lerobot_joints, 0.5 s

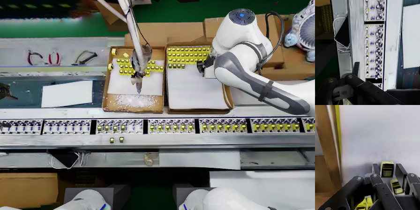R joints -75 69 78 -117 -75 109 37, 566 -282 29, -1 0 -100, 2 100 0, 31. L joints -23 -39 51 -148 33 118 94, 338 433 201, 0 0 -100, 100 0 0, 88. Camera 191 -54 762, 29 1 -96, 0 -100 -1
{"right_j1.pos": -75.3, "right_j2.pos": 68.7, "right_j3.pos": 78.5, "right_j4.pos": -117.1, "right_j5.pos": -74.8, "right_j6.pos": 109.2, "right_j7.pos": 37.2, "right_grip.pos": 35, "left_j1.pos": -23.0, "left_j2.pos": -38.6, "left_j3.pos": 51.0, "left_j4.pos": -148.2, "left_j5.pos": 32.7, "left_j6.pos": 117.7, "left_j7.pos": 93.8, "left_grip.pos": 100}

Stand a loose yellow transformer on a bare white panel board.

{"right_j1.pos": -75.0, "right_j2.pos": 69.2, "right_j3.pos": 78.4, "right_j4.pos": -116.8, "right_j5.pos": -75.4, "right_j6.pos": 109.1, "right_j7.pos": 37.7, "right_grip.pos": 35, "left_j1.pos": -23.0, "left_j2.pos": -38.6, "left_j3.pos": 51.0, "left_j4.pos": -148.2, "left_j5.pos": 32.7, "left_j6.pos": 117.7, "left_j7.pos": 93.8, "left_grip.pos": 100}
